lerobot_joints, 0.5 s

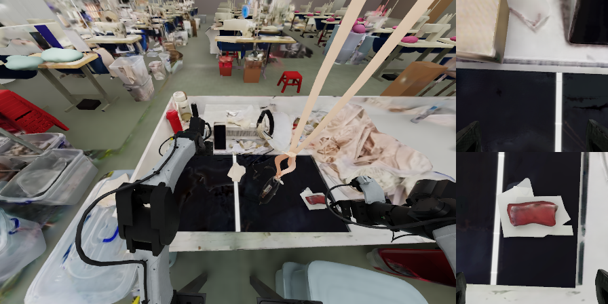R joints -43 91 78 -58 -19 -47, 296 -390 170, 45 2 -89, 12 -99 4, 98. L joints -3 129 114 -45 -5 -8, 561 171 111, 51 5 -86, 10 -100 0, 76. Camera 144 22 629, 63 2 -78, 5 -100 1
{"right_j1.pos": -43.0, "right_j2.pos": 90.8, "right_j3.pos": 78.2, "right_j4.pos": -57.9, "right_j5.pos": -19.0, "right_j6.pos": -47.1, "right_grip.pos": 99, "left_j1.pos": -3.4, "left_j2.pos": 129.3, "left_j3.pos": 114.4, "left_j4.pos": -44.9, "left_j5.pos": -4.5, "left_j6.pos": -7.6, "left_grip.pos": 77}

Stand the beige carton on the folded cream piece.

{"right_j1.pos": -43.0, "right_j2.pos": 90.8, "right_j3.pos": 78.2, "right_j4.pos": -57.9, "right_j5.pos": -19.0, "right_j6.pos": -47.1, "right_grip.pos": 100, "left_j1.pos": 7.0, "left_j2.pos": 136.8, "left_j3.pos": 117.6, "left_j4.pos": -23.6, "left_j5.pos": 5.5, "left_j6.pos": 5.9, "left_grip.pos": 100}
